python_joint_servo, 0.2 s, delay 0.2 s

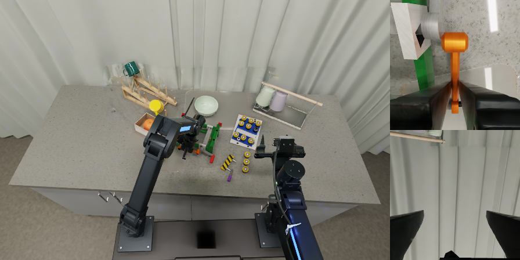R joints -2 21 8 9 2 -2, 268 -269 354, 99 -6 -8, 6 100 -4, 86. L joints -29 140 92 -39 -9 -100, 394 64 54, 10 11 -99, -94 33 -6, 10. Camera -164 44 1059, 56 -2 -83, -3 -100 0
right.servo_j([-0.038, 0.363, 0.143, 0.163, 0.026, -0.033])
right.gripper.move(0.086)
left.servo_j([-0.508, 2.443, 1.598, -0.681, -0.150, -1.746])
left.gripper.move(0.010)

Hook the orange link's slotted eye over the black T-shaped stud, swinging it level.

left.servo_j([-0.588, 2.489, 1.612, -0.683, -0.353, -1.835])
left.gripper.move(0.000)
